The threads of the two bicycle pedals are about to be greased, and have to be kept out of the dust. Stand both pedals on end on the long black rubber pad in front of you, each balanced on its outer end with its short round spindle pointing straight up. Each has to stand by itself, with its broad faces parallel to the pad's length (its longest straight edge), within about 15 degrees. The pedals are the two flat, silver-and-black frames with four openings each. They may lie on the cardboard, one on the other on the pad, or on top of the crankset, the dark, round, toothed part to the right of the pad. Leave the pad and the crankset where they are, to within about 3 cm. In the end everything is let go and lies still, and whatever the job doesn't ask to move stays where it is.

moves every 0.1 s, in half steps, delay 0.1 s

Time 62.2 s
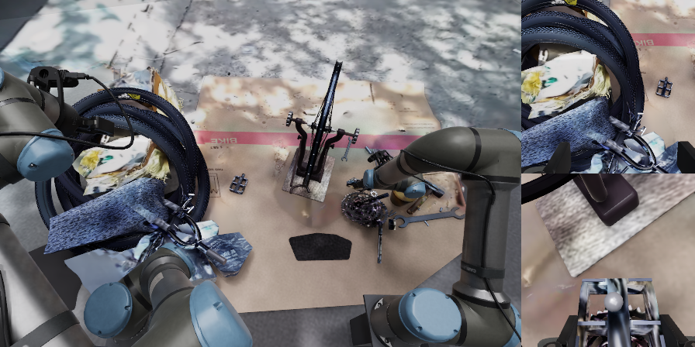C556 R614790424454588509575533557069 L397638370502588548600498500088

R448482352433524471490
R446490351433524469490
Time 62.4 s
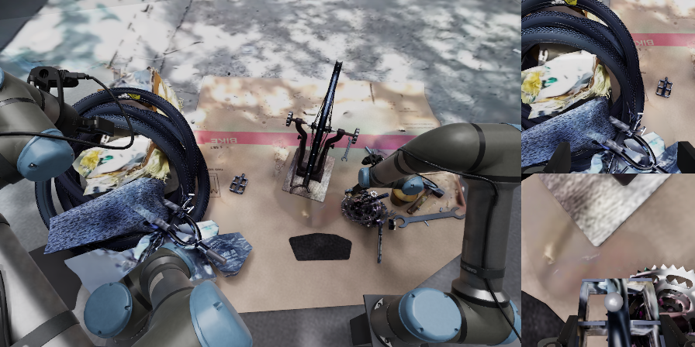C556 R610787411461592493582538543069 L397638370502588548600498500088

R446502351433524466490
R446508351434526464490
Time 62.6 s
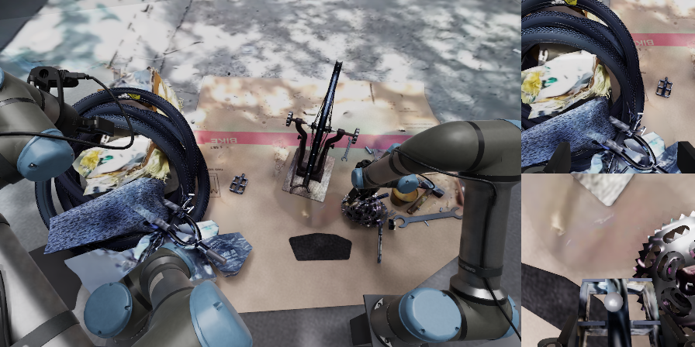C556 R605787397469592476588537529069 L397638370502588548600498500088

R449518351437524459490
R449522351441522454490
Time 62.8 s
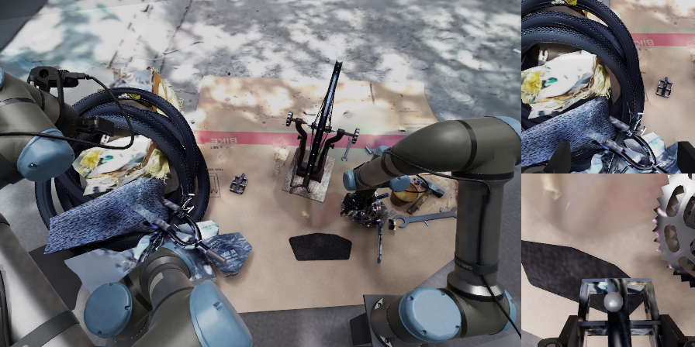C556 R600787384477589460594531514069 L397638370502588548600498500088

R454536366450518454490
R458548379457514455490
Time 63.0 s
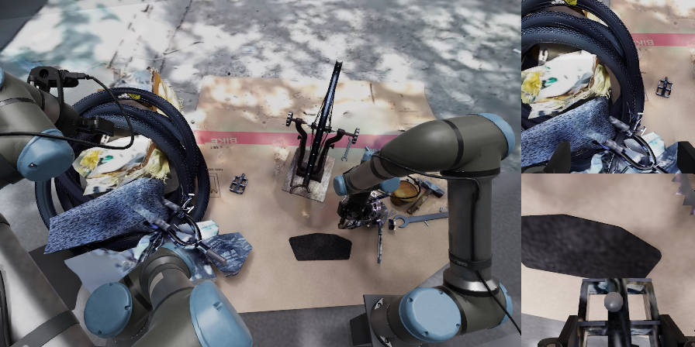C556 R595789371486583446598519503069 L397638370502588548600498500088

R473566416470510468490
R483578442480506481490
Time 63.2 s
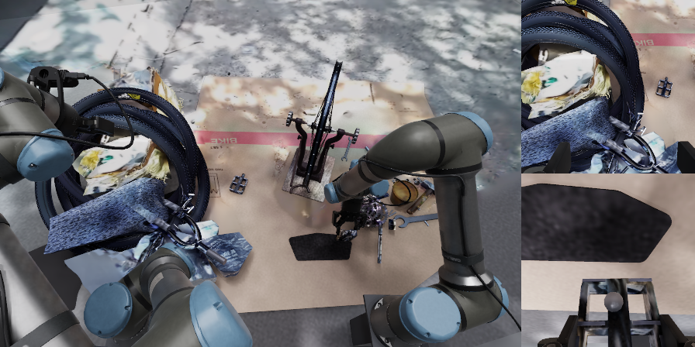C556 R592793361494577436600506498069 L397638370502588548600498500088

R494574477491502492490
R496562487
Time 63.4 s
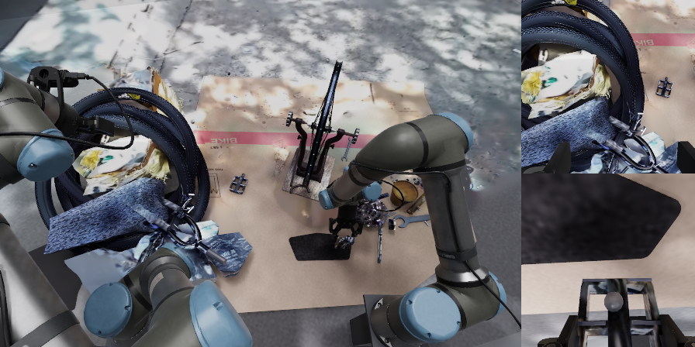C556 R591800357497574432600500496069 L397638370502588548600498500088

R500534497
R501516496
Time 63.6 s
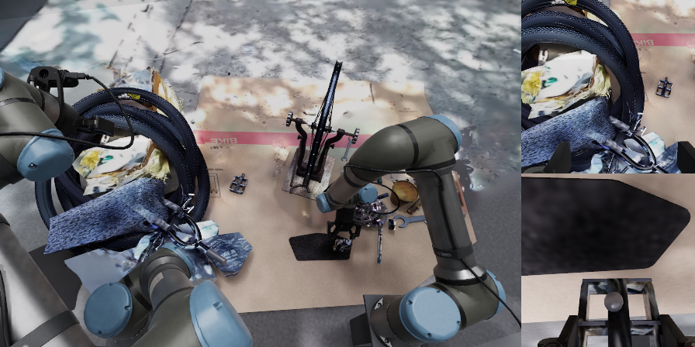C556 R590805356498573432600499496069 L397638370502588548600498500088

hold
hold
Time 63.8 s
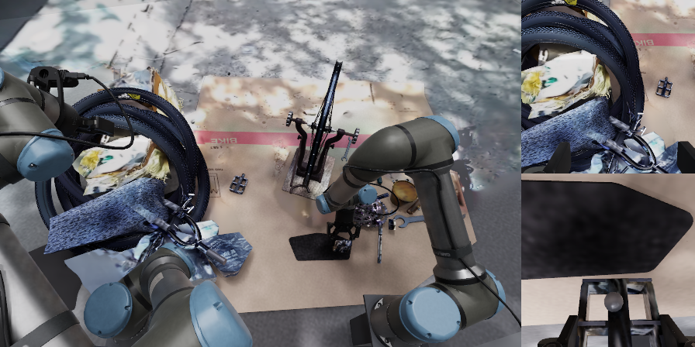C556 R590806356498573432600499496069 L397638370502588548600498500088

R501520499
R500538500
R500544500
